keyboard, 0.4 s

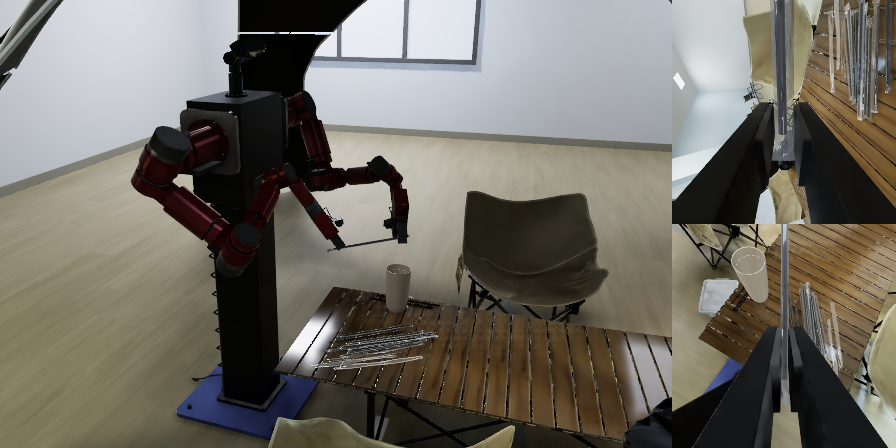R 9 681 1689, 54 83 9, 22 -4 -97, 5. L 209 677 1735, 2 41 -91, 1 91 41, 13. Camera 976, 0 34 94, 100 0 0

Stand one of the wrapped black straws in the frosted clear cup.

R> x3 L> x12
